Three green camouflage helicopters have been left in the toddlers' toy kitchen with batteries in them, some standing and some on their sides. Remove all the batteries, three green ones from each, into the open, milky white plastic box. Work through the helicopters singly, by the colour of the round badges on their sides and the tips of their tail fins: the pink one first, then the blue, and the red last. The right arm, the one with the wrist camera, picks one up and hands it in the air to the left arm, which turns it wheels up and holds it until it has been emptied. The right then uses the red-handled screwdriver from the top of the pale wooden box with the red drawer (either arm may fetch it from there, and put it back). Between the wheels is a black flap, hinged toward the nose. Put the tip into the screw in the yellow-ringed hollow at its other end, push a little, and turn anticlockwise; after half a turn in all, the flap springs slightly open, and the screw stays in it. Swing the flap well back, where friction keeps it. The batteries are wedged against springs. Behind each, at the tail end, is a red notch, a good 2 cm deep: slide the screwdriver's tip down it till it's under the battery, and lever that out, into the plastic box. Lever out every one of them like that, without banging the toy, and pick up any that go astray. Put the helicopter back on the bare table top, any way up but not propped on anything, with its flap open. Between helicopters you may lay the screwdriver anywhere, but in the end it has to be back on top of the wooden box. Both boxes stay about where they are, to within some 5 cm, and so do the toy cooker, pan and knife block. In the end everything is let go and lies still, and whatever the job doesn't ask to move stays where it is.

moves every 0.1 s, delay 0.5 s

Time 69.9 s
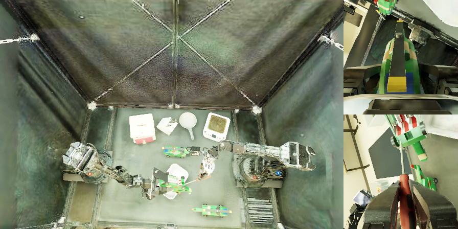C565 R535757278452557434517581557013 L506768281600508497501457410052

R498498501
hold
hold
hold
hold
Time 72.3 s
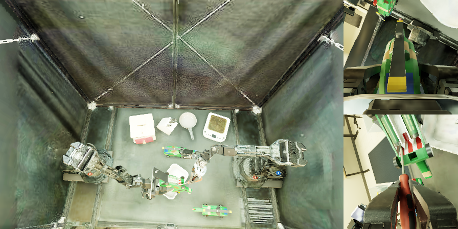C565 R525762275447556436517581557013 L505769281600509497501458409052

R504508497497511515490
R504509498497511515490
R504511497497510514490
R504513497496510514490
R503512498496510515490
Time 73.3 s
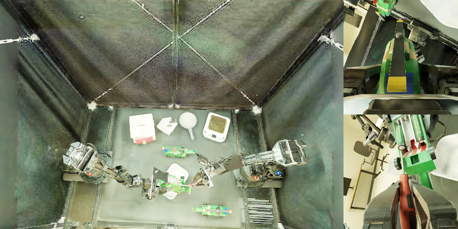C565 R522767272412517456487581557013 L505768281600509497501458409052

R539503502501498496490
R536500503501497494490
R532499504501495491490
R528498507502495490490
R527499509504496491490
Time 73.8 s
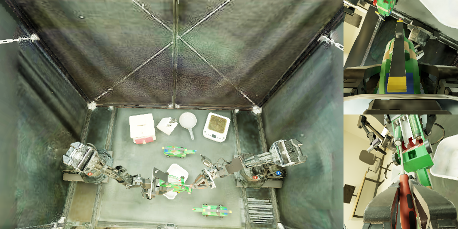C565 R525768272409512459486582555013 L505769281600509497501458409052

R518502509505496492490 L500500499477498501490
R510504509505496493490 L500500500455496501490
R504503509504496493490 L500500500444494502490
R501500507503495494490 L500499499443494502490
R500499507503495494490 L500500500442494502490
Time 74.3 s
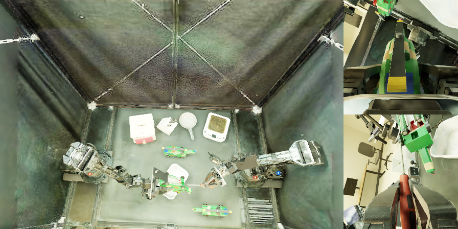C565 R539764272414519453491585551013 L505769281600509497501458409052

R500499507502496494490 L500499499441494502490
R500499507502496493490 L500498498441494502490
R500500507501496493490 L500498498441494502490
R500500508501496493490 L500496498441494502490
R499499509501497493490 L501495498441494501490
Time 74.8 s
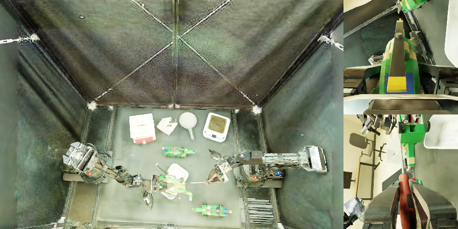C565 R543763276419529449497585553013 L505771280599510497508408462052

R499499508501496493490 L501494499463496500490
R499499508501496493490 L501494498485499499490
R499500509501497493490 L501494498497500499490
R499499509501497493490 L501495498
R499499509501497493490 L501494499521502498490
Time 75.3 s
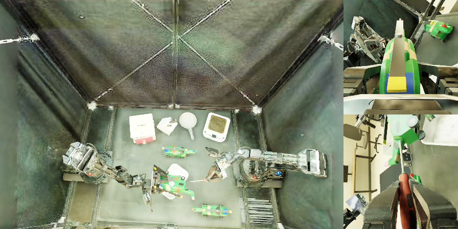C565 R543762278425537445502584554013 L505772276599512497512417554052

R498499509501497493490 L501494499543505497490
R498499509500497493490 L501495498555507496490
R498499508500497493490 L501496498557507496490
R498498508500497493490 L501497498557506497490
R498498508501497493490 L501499499558506497490
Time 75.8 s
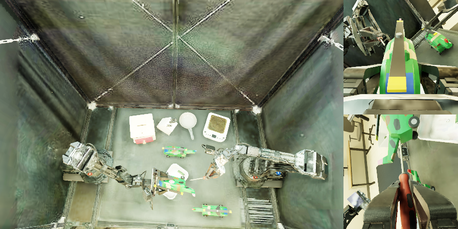C565 R543760281432544441507583555013 L504772276599513496512428568052

R498498509501497494490 L501500499558506498490
R498498509500497494490 L500500499558506498490
R491500506500498494490 L500502499553506498490
R486502503500498495490 L501502499545505498490
R485503500500499496490 L500502500537504499490
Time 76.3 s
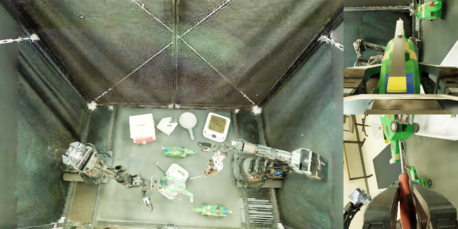C565 R543759284440551438513582556013 L505771279599510497510402486052

R490502499 L500503501522502500490
R492501499500499499490 L500504502509500500490
R492502499500499499490 L500504502
R491502499500499498490 L500503502
R492502498 L500503502
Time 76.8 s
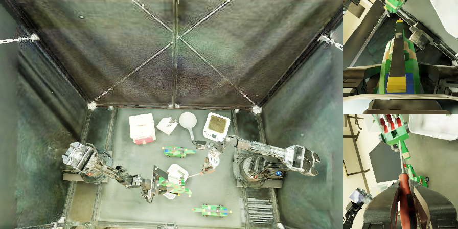C565 R540758286447556436518581556013 L505768281600508496501446416052

R492502498500499498490 L500503502
R491502499 L500503501
R494501499 L500503501
R497500499
hold
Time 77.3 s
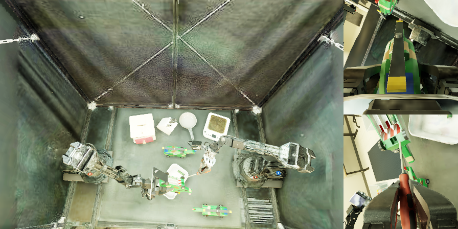C565 R536759286450558435519580556013 L505768281600508496500457410052

hold
hold
hold
hold
hold
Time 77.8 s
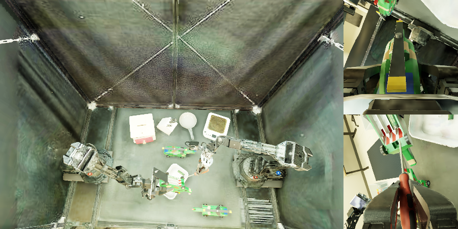C565 R534759286451558435520580557013 L505768281600508497501457410052

R496503498
R492506496500501499490
R489507495
R487507495
R487507496
R487506496
R488506496500501502490
R489505495
R493503497
R497501498
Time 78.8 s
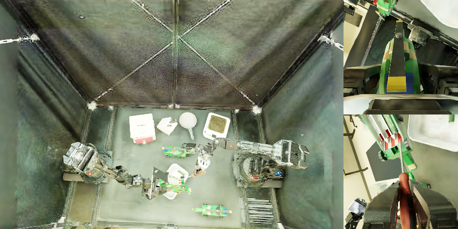C565 R530762284451559436522579557013 L505769281600508497501457410052

R500502498500503507490
R501504496500506513490
R504507496500508516490
R504506496499510516490
R504507497498511516490
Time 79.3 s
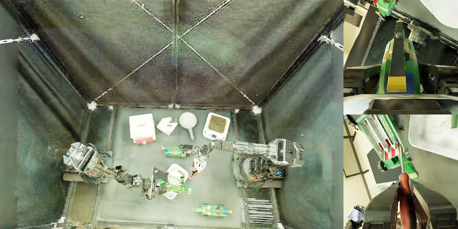C565 R526765283450559436522580556013 L505769281600508497501457409052

R504507496498511516490
R503507497497511516490
R503507498497511516490
R503507498497511516490
R504511497496510515490
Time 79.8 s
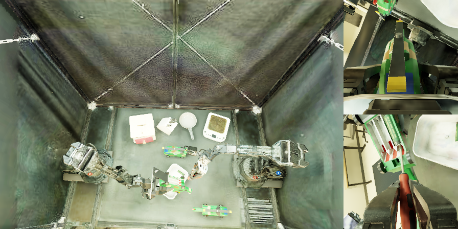C565 R524767281434547442510582556013 L505768281600508497501457410052

R504512496496510514490
R503511497496510515490
R503508499497507509490
R504505501497504504490
R514504502499501499490
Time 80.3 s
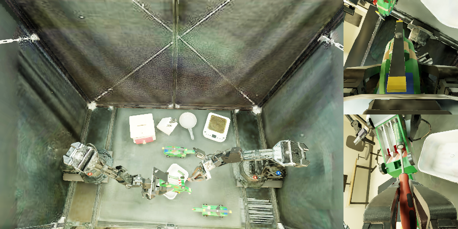C565 R523770280416526453494582556013 L505769282600508497501457410052

R523505502
R533503502500499497490
R538502503500499495490
R535498505501497493490
R531498507501496492490
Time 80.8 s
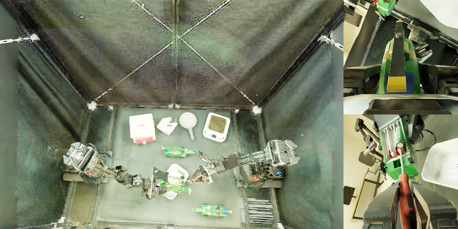C565 R522772278409511460486583554013 L505769282600508497501457410052

R528497509502496491490
R528498507503496490490
R521497506504494489490 L500499500478498501490
R513497507504493488490 L500499499456496502490
R507494508504493488490 L500499499445495502490
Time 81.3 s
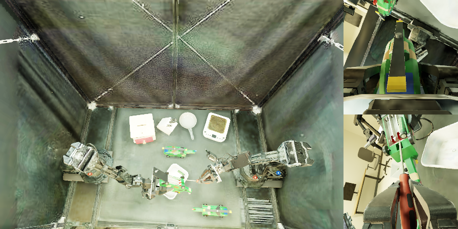C565 R534770278411516457490584553013 L505769281600509497501457410052

R505492508503493489490 L500498499443494502490
R503494505503495493490 L500497499464496501490
R502495506502495493490 L500496498468497500490
R502495505501495492490 L501495498465496500490
R502495506501496492490 L501496498462496500490
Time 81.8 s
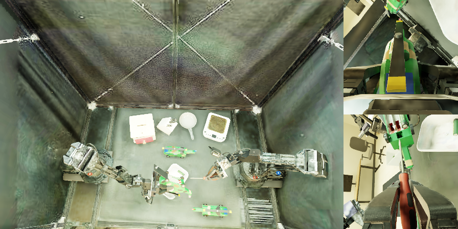C565 R543767281418530451500586552013 L505770281599510497505428430052

R502496506501496492490 L501495497464496500490
R501495506501496493490 L501494498464496500490
R501495506501496492490 L501494497464497500490
R500497505500497494490 L501494497473498499490
R500499504500498496490 L501494497465497500490
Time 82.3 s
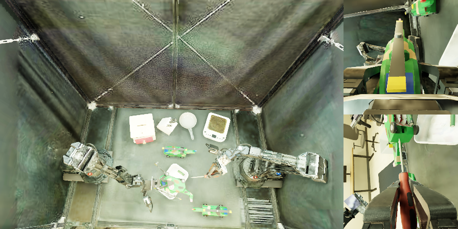C565 R545763283427540445506584554014 L505773279599511497511401489052

R499501503 L501494498452495501490
R499501503 L501494498465496500490
R499501503 L502495499486498499490
R500501502 L502495498497500499490
R500501502 L501495498
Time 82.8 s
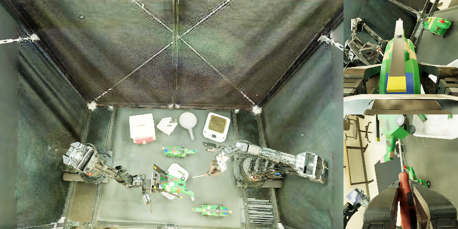C565 R546760284435547441511583555014 L504773277599512497512410542052

L502494497
L502494498
L501496498
L501496498
L501496498
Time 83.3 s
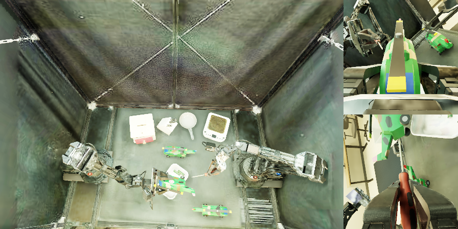C565 R546761285435548441512583555014 L504772276599513496512431571052

L501498500
hold
hold
hold
R490502508503503500490 L491504494496500502490
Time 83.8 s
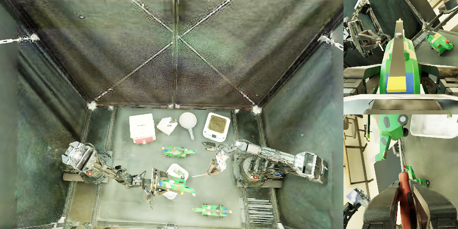C565 R546761285435548441512583555014 L505771276599512496511431572052

R481503516506506499490 L481509488493500504490
R473504523509508499490 L471516483491501506490
R469504524511508498490 L465521482490501508490
R470504523511507498490 L465520485490500508490
R469503523511507499490 L465521485490500508490
R469503524511508499490 L464522485490500508490
R468502525511508499490 L463523485490501508490
